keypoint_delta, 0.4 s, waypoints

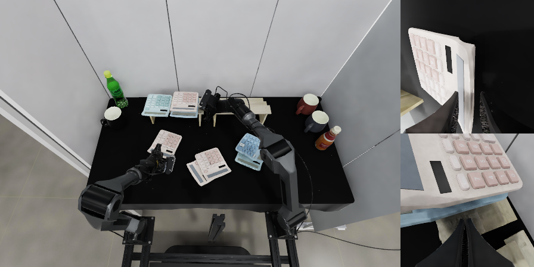R 6 853 634, -61 67 43, 40 -22 89, 0. L -200 953 428, 5 78 62, -27 61 -75, 21. Camera 985, -1 87 50, 100 1 0

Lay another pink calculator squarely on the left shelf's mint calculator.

R500511499503505495503506495 L501501504500496505498501498
